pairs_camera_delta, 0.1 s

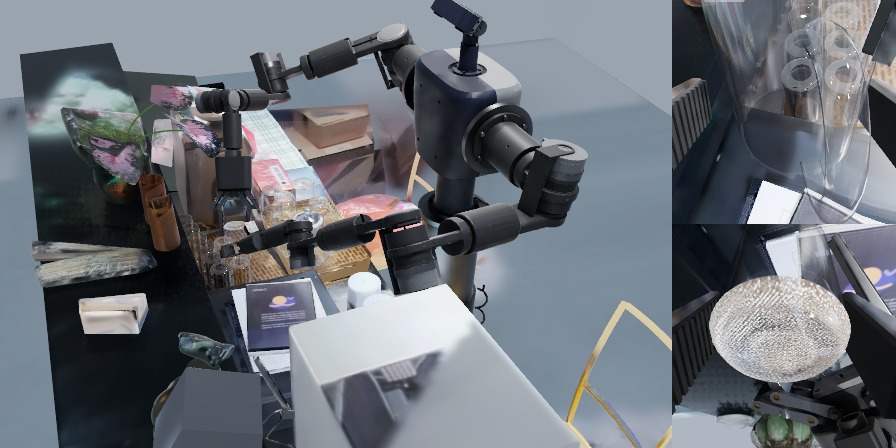R -253 23 1890, 3 100 4, 100 -3 -2, 58. L -254 68 1903, -53 18 83, 81 -20 55, 75. Camera 1382, 0 -83 -56

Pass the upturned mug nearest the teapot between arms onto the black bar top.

R: grip=-16 | L: position x=-2 y=+0 z=-3 rotation rx=+0.1 ry=-0.2 rz=+0.1 grip=-1
